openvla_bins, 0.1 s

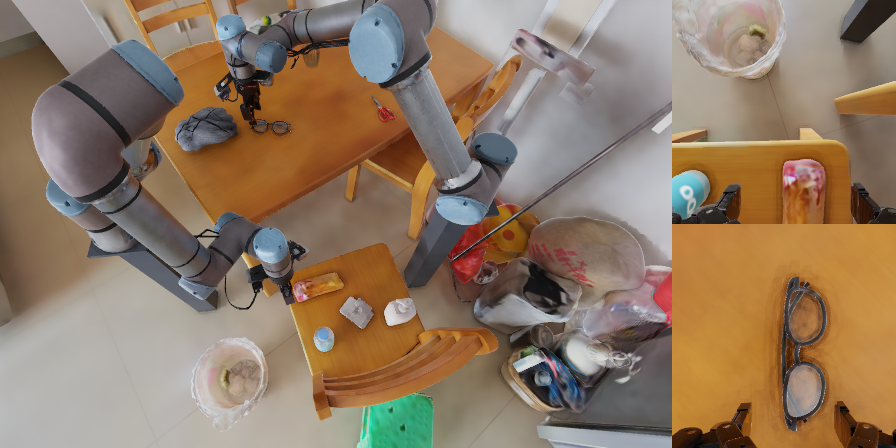R -281 -374 1134, -1 49 87, -10 87 -48, 70. L -157 195 1036, 0 49 87, -33 -83 46, 87. Camera 855, 0 -49 -87

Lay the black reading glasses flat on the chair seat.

129 129 128 128 128 128 203 128 128 128 128 128 128 255
